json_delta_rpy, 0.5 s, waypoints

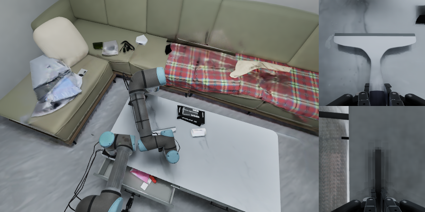R 276 -527 57, 1 100 -2, 1 2 100, 11. L 414 -127 282, -22 38 -90, 87 50 0, 28. Camera 463 -425 1453, -16 46 -87, 94 33 0

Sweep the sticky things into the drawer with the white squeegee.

{"right": {"position": {"x": -0.4, "y": 21.0, "z": -0.9}, "rotation": {"roll": -0.4, "pitch": -0.1, "yaw": 0.1}, "grip": 0.00}, "left": {"position": {"x": -0.1, "y": -1.3, "z": -31.7}, "rotation": {"roll": 8.8, "pitch": 5.1, "yaw": 0.2}, "grip": 0.00}}
